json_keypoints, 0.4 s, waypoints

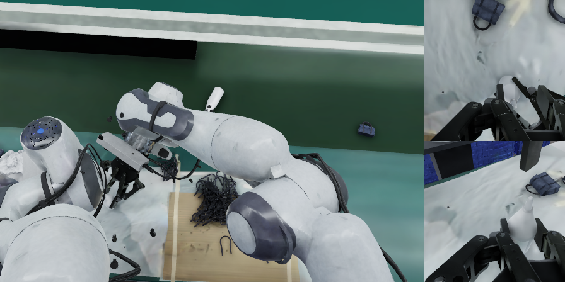R 368 269 36, -75 43 -50, 50 87 0, 32. L 364 295 107, 0 4 -100, 96 26 1, 42. Camera 95 -28 1019, 43 3 -90, 8 -100 0
{"right": {"points": [458.5, 217.3, 96.0, 355.0, 246.0, 36.4, 380.9, 291.3, 36.2]}, "left": {"points": [364.0, 289.5, 226.5, 394.0, 303.0, 106.9, 333.9, 286.5, 106.2]}}

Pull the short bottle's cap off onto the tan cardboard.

{"right": {"points": [468.3, 221.0, 103.5, 373.0, 264.0, 43.7, 383.0, 281.4, 43.6]}, "left": {"points": [377.0, 273.6, 222.6, 406.9, 281.8, 102.6, 346.9, 265.4, 102.6]}}
